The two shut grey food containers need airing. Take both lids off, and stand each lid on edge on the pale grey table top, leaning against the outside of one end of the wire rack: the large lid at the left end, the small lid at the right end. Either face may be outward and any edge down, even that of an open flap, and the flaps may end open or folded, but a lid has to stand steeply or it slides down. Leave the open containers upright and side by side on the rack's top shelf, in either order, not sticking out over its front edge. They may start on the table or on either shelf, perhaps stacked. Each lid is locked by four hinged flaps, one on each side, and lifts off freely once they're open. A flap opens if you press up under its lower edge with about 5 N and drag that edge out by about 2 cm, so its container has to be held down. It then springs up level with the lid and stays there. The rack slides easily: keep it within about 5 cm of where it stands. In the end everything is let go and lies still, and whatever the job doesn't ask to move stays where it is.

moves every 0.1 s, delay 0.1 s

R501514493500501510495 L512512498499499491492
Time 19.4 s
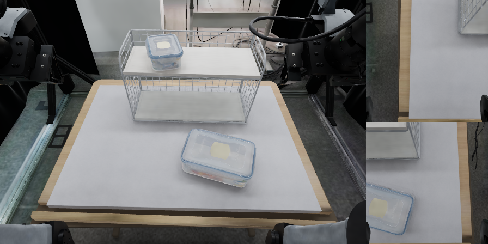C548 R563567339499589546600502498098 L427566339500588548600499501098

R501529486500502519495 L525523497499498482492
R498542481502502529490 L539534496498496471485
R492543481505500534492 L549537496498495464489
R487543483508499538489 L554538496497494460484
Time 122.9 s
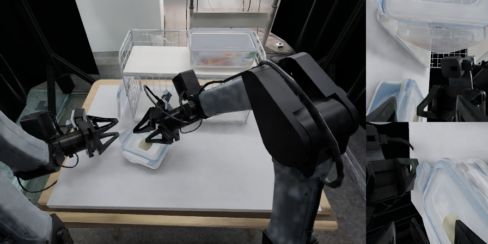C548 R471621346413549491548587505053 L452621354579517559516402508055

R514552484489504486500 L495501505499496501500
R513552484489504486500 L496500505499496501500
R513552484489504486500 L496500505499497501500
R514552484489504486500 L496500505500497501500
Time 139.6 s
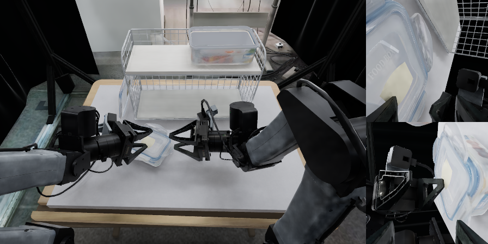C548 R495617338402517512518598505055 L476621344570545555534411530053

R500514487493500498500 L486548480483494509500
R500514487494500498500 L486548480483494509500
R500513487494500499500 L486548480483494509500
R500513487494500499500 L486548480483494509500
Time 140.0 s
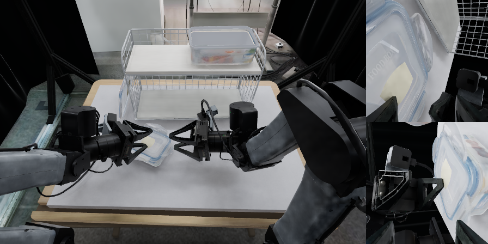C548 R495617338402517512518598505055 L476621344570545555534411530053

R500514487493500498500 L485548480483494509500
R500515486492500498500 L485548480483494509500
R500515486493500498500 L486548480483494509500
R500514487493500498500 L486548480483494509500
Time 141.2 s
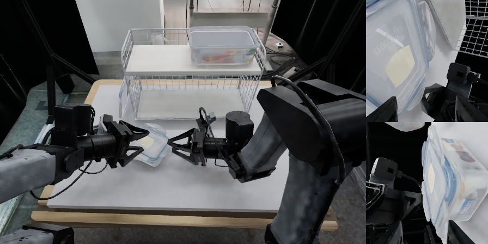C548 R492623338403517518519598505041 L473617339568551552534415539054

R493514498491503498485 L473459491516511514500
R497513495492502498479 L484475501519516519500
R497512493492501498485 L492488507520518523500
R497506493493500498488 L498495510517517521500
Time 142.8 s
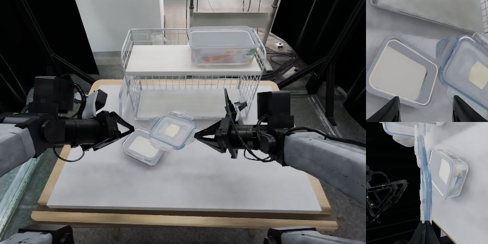C548 R513607335414538533541591500001 L463610341553567552580440495047

R557494491527507472500 L498498512509507513500
R555500492522507469500 L498499513509507513500
R554504493518508467500 L498499513508507513500
R553509496513508466500 L499499513508507513500
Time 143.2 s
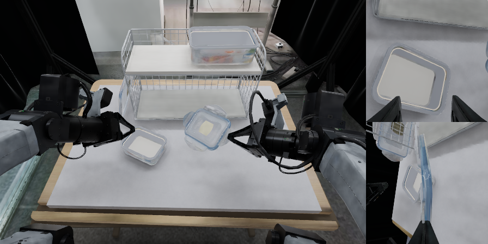C548 R532602331431549553563576513001 L463611343549569553585450486046

R553512498509508466500 L499499513508507513500
R554515503506509466500 L498499513508507513500
R555518506503509466500 L498499513508507513500
R557519513501510467500 L498499513508507512500
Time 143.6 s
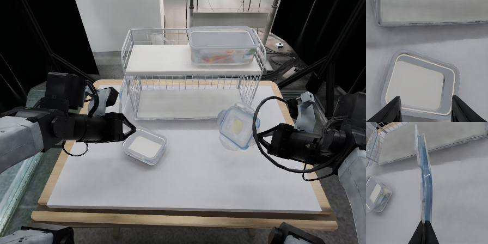C548 R551603332460562568589545512001 L463613345544572554590462477046

R560519521501510467500 L499498513508507512500
R559519530502511469500 L499499513508507512500
R557524535501512471500 L499499513508507513500
R548526541502512475500 L499499513508507513500
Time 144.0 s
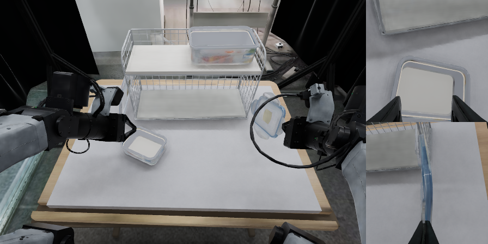C548 R571602344491560580600508505001 L462614348540572556591474469046

R538532545503511478500 L499499513508507513500
R520537546505509483500 L498498513508507513500
R508544545505508487500 L498499513508507513500
R492546539506506492500 L499499513508507513500
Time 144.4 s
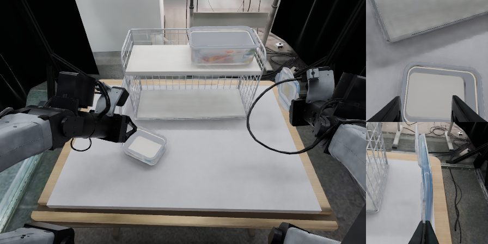C548 R581601363510544589599483498001 L462615350536573558592484463046

R482546534508505495500 L499500513507507513500
R470548523508504499500 L499500510505505510500
R464553514506503502500 L499498508503503507500
R468559501499503505500 L500496507503502504500
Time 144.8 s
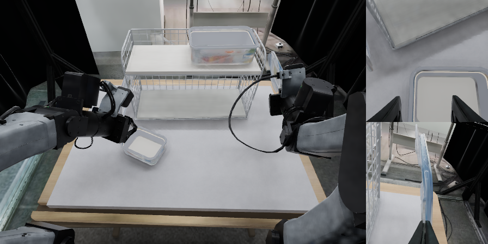C548 R572604380513516598596472492001 L462615352532573560590496457046

R474563493493504506500 L500496506502501503500
R486551488491505505500 L501496506
R494538488491505504500 L501496506
R499528487493504504500 L501496506
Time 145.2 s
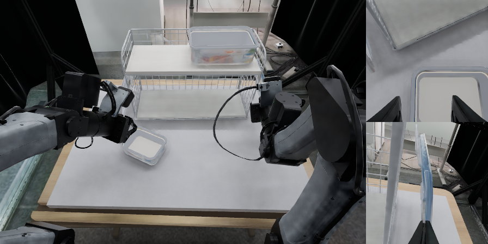C548 R566613381513517598596474492001 L462615352531573561590497457046

R498526488494503504500 L501496506
R497526488493502503500 L501496506
R496528488492501503500 L501496506
R496528488492501503500 L501497504
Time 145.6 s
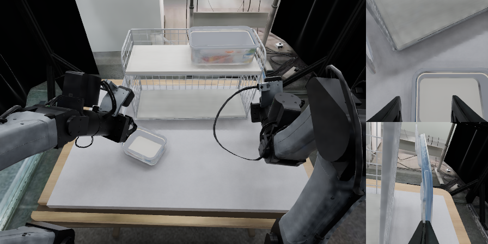C548 R567613381515516598596474490001 L462615352531573561590498457046

R496528488492501503500 L501498502
R496528488492501503500
R496528488492501503500
R496528488492501503500
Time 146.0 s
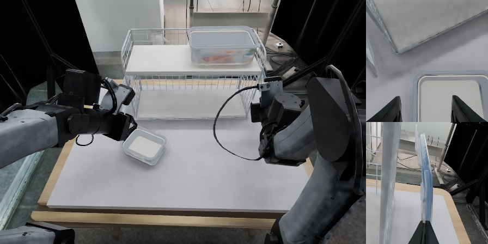C548 R566614381515517597596474490001 L462614353531573561590499456046

R496524491494501503500
R497515494496501502500
R499507497
R500501498
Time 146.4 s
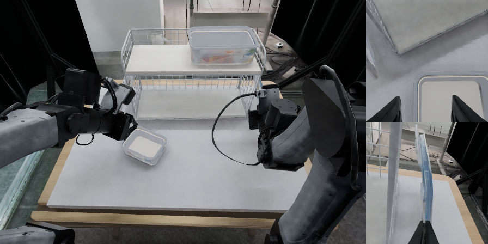C548 R566619378515523596596475490001 L462614353531573561590499456046

R499502499
R499502499
R499502499
R499501499
R499501499
R499502499
R499502499
R499502498
R499502499
R499502499
hold
R499501499
R498505499 L498514505
R497509499 L495528510501500499500
R497509499 L495528507
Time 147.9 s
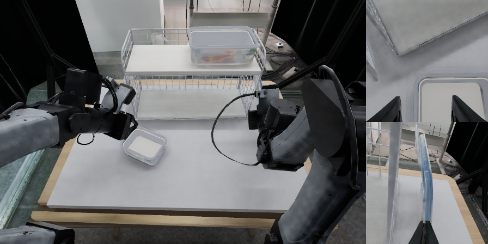C548 R565620378516523596596475490001 L463615356531571563590500456046

R497509499 L492541498496500500500
R497508500 L494544499497501499500
R498507500 L494537496496500499500
R498509499 L496537490495501500500
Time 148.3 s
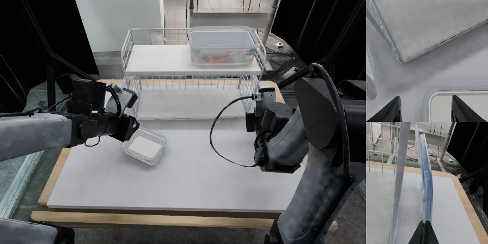C548 R564622379516523596596475490001 L461624360530570564590501456046

R497512499 L498531491
R497511499 L497527491497501499500
R498510498497499501500 L497522488495500499500
R498509498497499501522 L497511490497500499500
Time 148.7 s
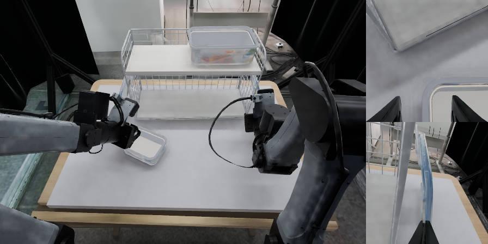C548 R564623379516520597596475489001 L461632359530572563590501456046

R498509498497499501522 L498508492
R498508498497499501514 L498508492
R498506498 L498508492
R498504499 L498508492
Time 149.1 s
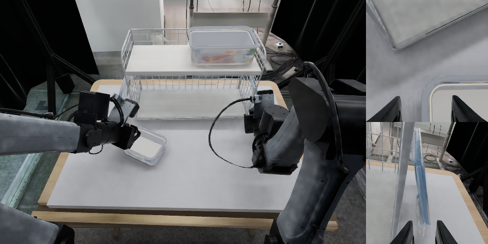C548 R564624379516523596596476489021 L461632359530572563590501456046

R498503499 L498508492
R497499489 L498508492
R495495478 L498507493
R495493482 L498504496
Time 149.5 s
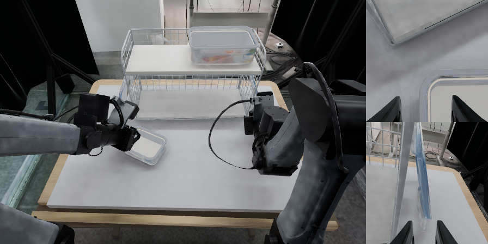C548 R563627375516526595596475491021 L461633358531573562590500456046

R496483485500499500500 L499502498
R497483486498499501500 L499502498
R498479484499499501500 L499502498
R498479489501500501500 L499502498
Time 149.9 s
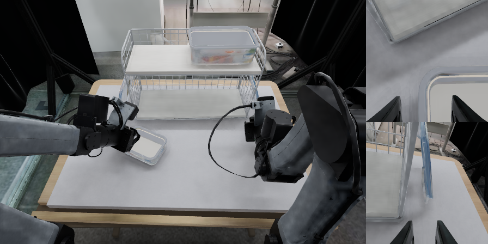C548 R563625370515531594597476492021 L461633358531572562590500456046

R498484491498499501500 L499502498
R499487492497499501500 L499502498
R499483494498499501500 L499502498
R499482496499499501500 L499502498
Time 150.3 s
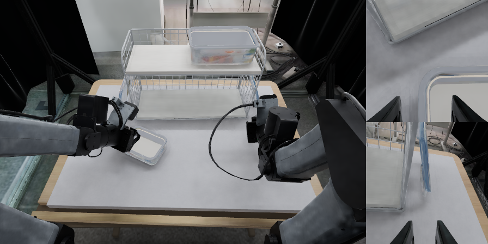C548 R562623366515537592597476494021 L461633358531572562590499455046

R500481498500499501500 L499502498
R500478500501499501500 L499502498
R500478503 L499501498
R500477508505499501500 L499501499
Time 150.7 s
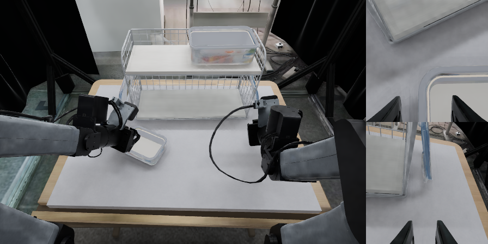C548 R562623362515544589597476495021 L461633358531572562590499455046

R500479509505499501500
R500482509505499501500
R500481509506499501500
R500481509506499501500
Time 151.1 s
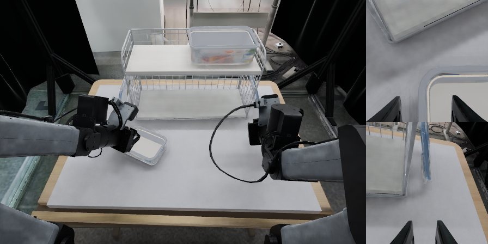C548 R562622362515544588597476495021 L461633358531572562590499455046

R500481509506499501500
R500481509505499500500
R500481509506499500500
R500481509506499500500
R500481509506499500500
R500481509506499500500
R500481509506499500500
R500481509506499500500
R500481509506499500500
R500483507505499501500
R500489505503499500500
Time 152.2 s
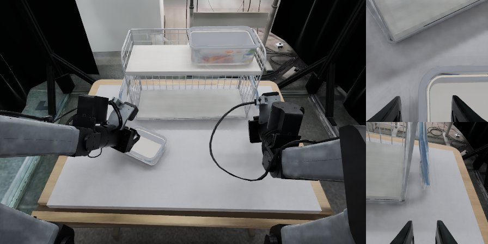C548 R562619364515541590597476495022 L461633357531572562590499455046

R499495502
hold
hold
L500499501501500499460
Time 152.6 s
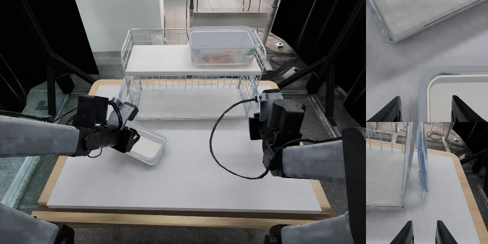C548 R562618364515540590597477494022 L461633357531572562590499455046

L501498501501500499460
L501482501501500499478
L502466501501500499490
L509444508501500499491
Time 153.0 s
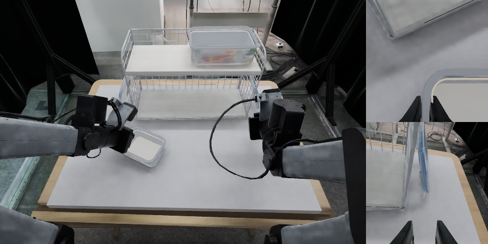C548 R562617364514540591597477495022 L460634355530575559590498456010

L518422522505500499492
L518429528511500498492
L522429525509498498492
L523433517501495500492
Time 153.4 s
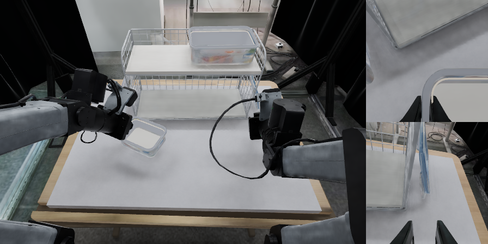C548 R562617364514540591597477495022 L462619356528579555590498457009

L525420523501492500492
L518435526506492498492
L514439525504490499492
L511441525501487501492
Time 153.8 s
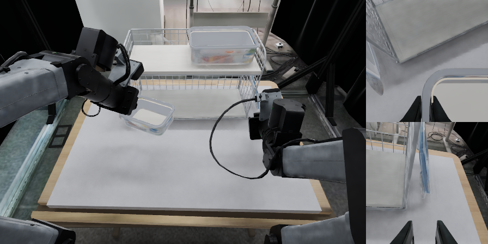C548 R562617364514540591597477495022 L467601358523583551592498461009

L514427536504484500492
L511425549509481498492
L506432556511479498492
L504451556512481497492
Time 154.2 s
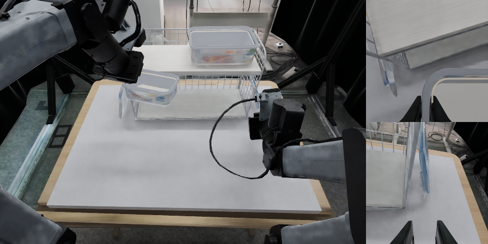C548 R562617364514540591597477495022 L468583368513585551597501475009

L503464552512484497492
L502471547511487497492
L503476533509491497492
L503480534510492497492
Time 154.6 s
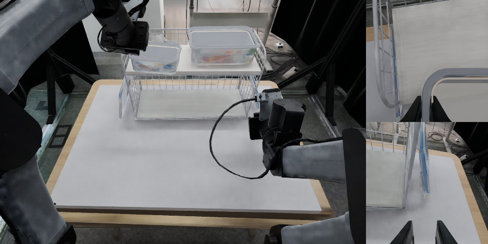C548 R562617364514540591597477495022 L469575385504581559600502491009

L502484539511492497492
L501485548512491496492
L501487537510493497492
L502495532509494497492
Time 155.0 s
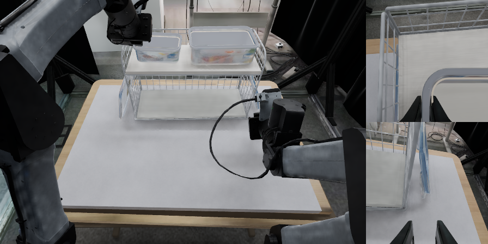C548 R562617364514540591597477495022 L469576394501578562600502497009

L504500531510495497492
L504505527509496497492
L501515518505497498492
L500521511503498499492
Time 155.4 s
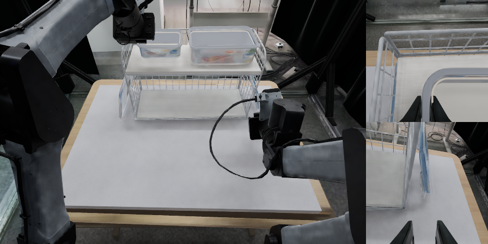C548 R562617364514540591597477495022 L469579402500574567600500500009

L501521509503498499492
L502508506503499499492
L501508503
L501510502499499500519
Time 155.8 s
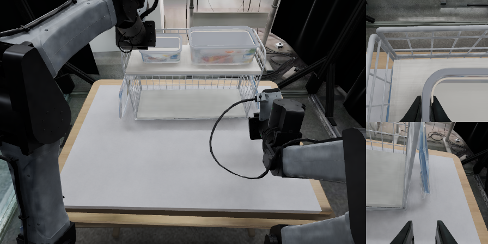C548 R562617364514540591597477495022 L469583404500572569600499501009

L501512502499499500519
L501501502499499500514
L503487502
L503472500
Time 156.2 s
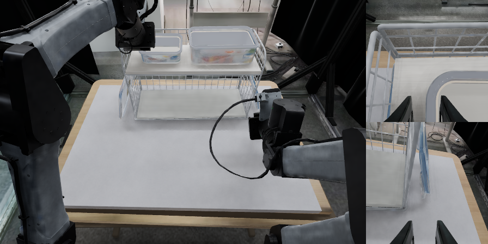C548 R562617364514540591597477495022 L468584403499574568600500502026

L505460502504500499500
L506455489506500498500
L507454477506500498500
L506463474505500498500
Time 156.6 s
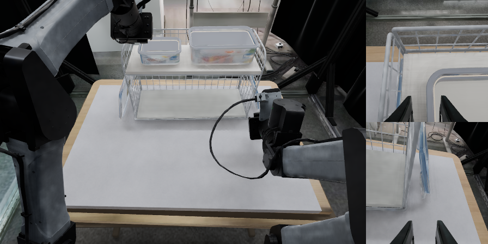C548 R562617364514540591597477495022 L467578400497577564600502502026

L507461478508500497500
L506466483508500497500
L505477487506499498500
L505485489504499499500
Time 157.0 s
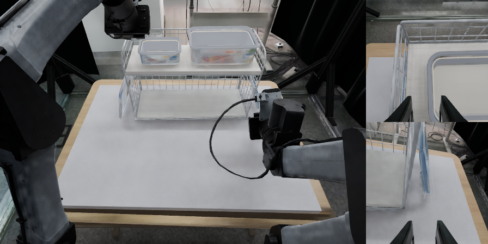C548 R562617364514540591597477495022 L468570393498575566600501502026

L506487489504500499500
L506484489504500498500
L505480489505500498500
L505480491506500498500
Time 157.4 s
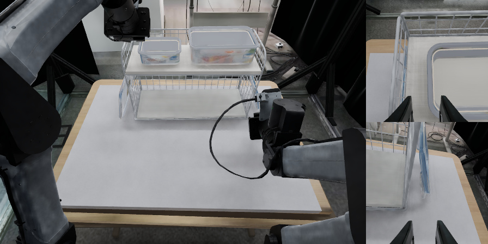C548 R562617364514540591597477495022 L468571390497576565600501503026

L505482493505500498500
L506485496505500498500
L506485498505500498500
L506486498505500498500
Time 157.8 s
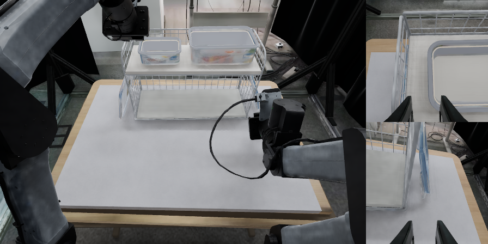C548 R562617364514540591597477495022 L468569389497576565600501503026

L506485498505500498500
L506485498505500498500
L506485498505501498500
L506485498505501498500
L506485498505501498500
L506485498505501499500
L506485498505501499500
L505486498504500499500
L503488499504500499500
L503488500504500499500
L503488500504500498500
L503488500504500498500
L503488500504500499500
L503488500504500498500
L503488500504500498500
L503488500504500499500
L503488500504500498500
L503488500504500498500
L503488500504500498500
L503488500504500499500
L503488500504500498500
L503489500504500499500
L503489500504500499500
L503490500504500499500
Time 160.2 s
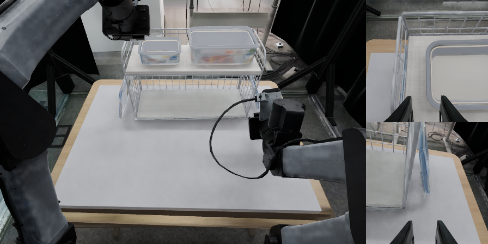C548 R562617364514540591597477495022 L468568388497575566600501503026

L503490500503500499500
L503491500503500499500
L503492500503500499500
L503492500503500499500
L503492500
L503492500
L503492500
L503492500
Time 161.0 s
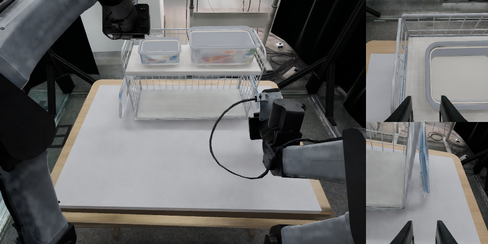C548 R562617364514540591597477495022 L469567388498574567600500503026

L501494500
L500496501
L500497501
L500497501
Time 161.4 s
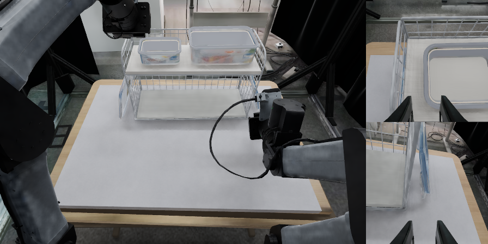C548 R562617364514540591597477495022 L469567388498574568600500503026

L500497501
L500498501
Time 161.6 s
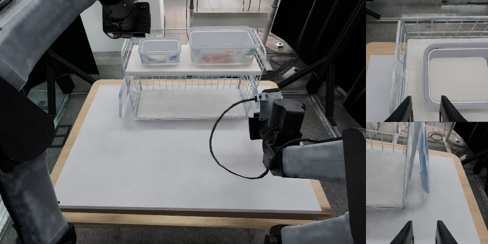C548 R562617364514540591597477495022 L469567388498574568600500503026

done
